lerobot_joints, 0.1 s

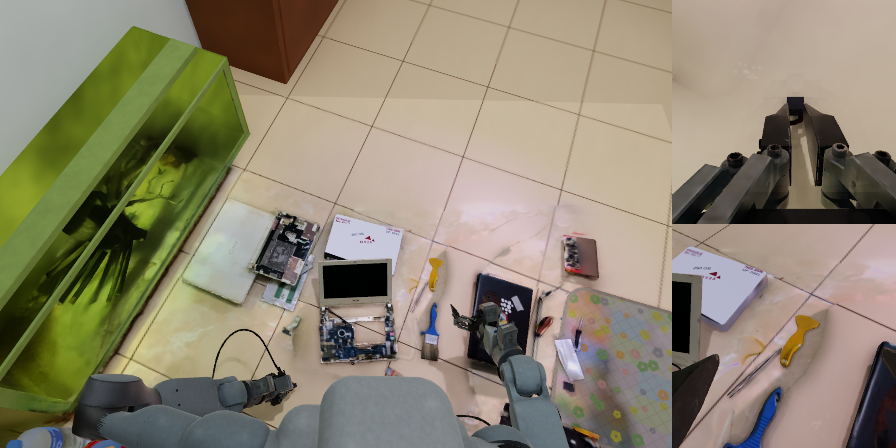R joints -95 57 39 107 26 -20 -15, 417 -321 244, 78 23 -58, 28 -96 -2, 101. L joints 33 -26 77 -93 -31 -1 -2, 176 206 40, 18 -48 -86, -94 -35 0, 10. Camera 55 53 1538, 42 2 -91, 3 -100 -1
{"right_j1.pos": -94.9, "right_j2.pos": 56.6, "right_j3.pos": 38.8, "right_j4.pos": 107.0, "right_j5.pos": 26.4, "right_j6.pos": -19.9, "right_j7.pos": -15.4, "right_grip.pos": 100, "left_j1.pos": 33.5, "left_j2.pos": -26.2, "left_j3.pos": 76.7, "left_j4.pos": -93.2, "left_j5.pos": -30.6, "left_j6.pos": -0.9, "left_j7.pos": -2.1, "left_grip.pos": 10}

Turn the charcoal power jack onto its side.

{"right_j1.pos": -94.9, "right_j2.pos": 56.6, "right_j3.pos": 38.8, "right_j4.pos": 107.0, "right_j5.pos": 26.4, "right_j6.pos": -19.9, "right_j7.pos": -15.4, "right_grip.pos": 100, "left_j1.pos": 32.3, "left_j2.pos": -29.1, "left_j3.pos": 73.6, "left_j4.pos": -103.7, "left_j5.pos": -42.4, "left_j6.pos": 24.3, "left_j7.pos": -11.2, "left_grip.pos": 0}
